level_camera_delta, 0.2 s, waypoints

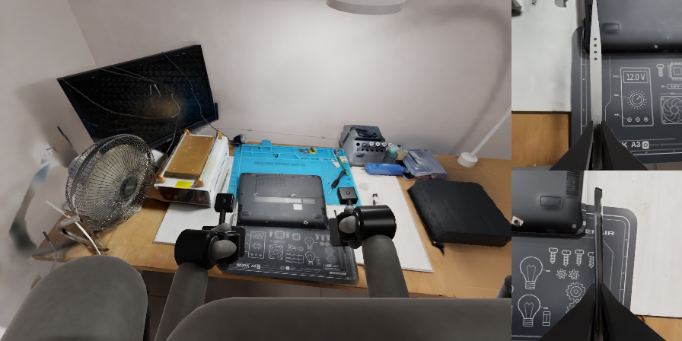R 237 618 360, 5 90 43, 100 -6 -1, 4. L -64 601 338, 13 83 55, 99 -8 -10, 6. Base. Camera 690, 0 72 70, 100 0 0

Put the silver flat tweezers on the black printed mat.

R464515462498490500496 L513522461500497499494 B500500500
